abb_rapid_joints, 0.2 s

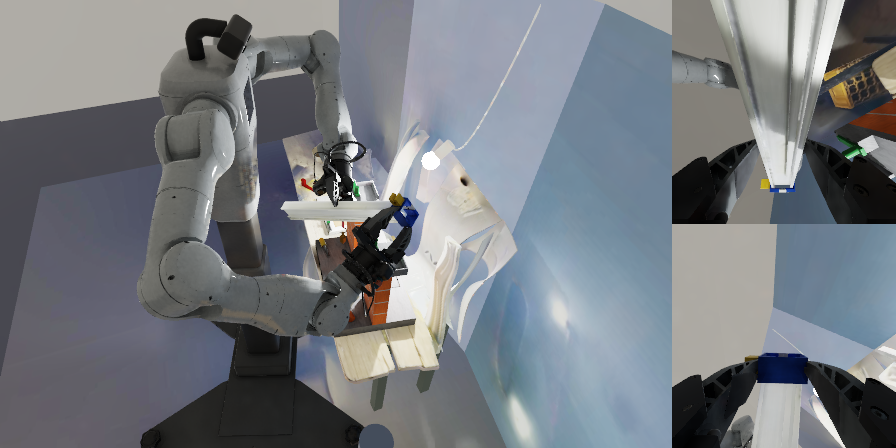R joints -80 -14 36 -101 136 -11 67, 404 -227 441, 67 60 44, 56 -1 -83, 58. L joints 11 -47 34 -112 58 8 30, 280 -121 375, 3 -100 -4, 49 5 -87, 48. Camera 272 -894 1058, -1 73 -69, 100 1 0
T_ROB_R: MoveAbsJ [-80.4,-13.6,35.5,-100.7,136.3,-10.7,66.6], vmax, fine, tool0;
T_ROB_R: g_MoveTo 58.0;
T_ROB_L: MoveAbsJ [10.7,-46.8,33.8,-112.5,57.7,8.0,30.1], vmax, fine, tool0;
T_ROB_L: g_MoveTo 48.3;

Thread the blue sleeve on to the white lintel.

T_ROB_R: MoveAbsJ [-77.6,-12.8,35.7,-97.8,133.1,-1.5,65.7], vmax, fine, tool0;
T_ROB_R: g_MoveTo 16.6;
T_ROB_L: g_MoveTo 4.5;
